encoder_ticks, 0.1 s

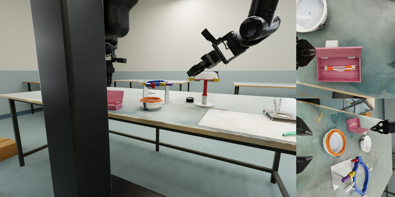R joints 46 -107 19 -104 -48 -41 28, 270 -293 205, 14 81 -57, 99 -17 0, 39. L joints 91 124 57 -137 77 68 12, 230 221 131, -1 -1 -100, -99 -15 1, 0. Camera -479 -451 212, 87 47 -18, 47 -88 0
2569,826,2269,869,1500,1579,2362,39,3087,3456,2701,493,2928,2820,2186,0

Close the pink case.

2569,826,2269,869,1500,1579,2362,40,3082,3461,2698,517,2911,2813,2162,0
